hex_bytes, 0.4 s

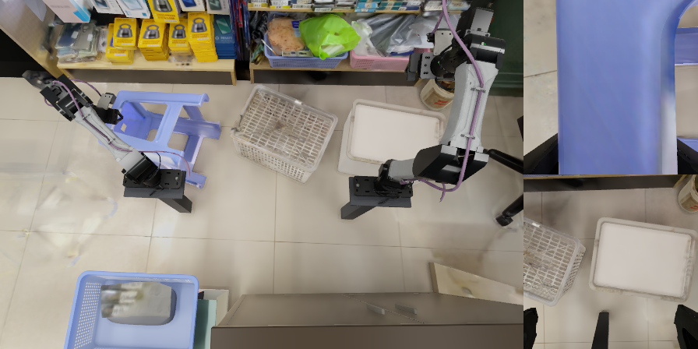R 461 748 538, 2 89 45, 100 0 -4, 90. L -683 1252 667, 19 91 38, 96 -10 -25, 53. Camera 1507, -1 96 29, 100 1 0

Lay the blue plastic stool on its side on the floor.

8008008008008008000007B07E873C82671E802010
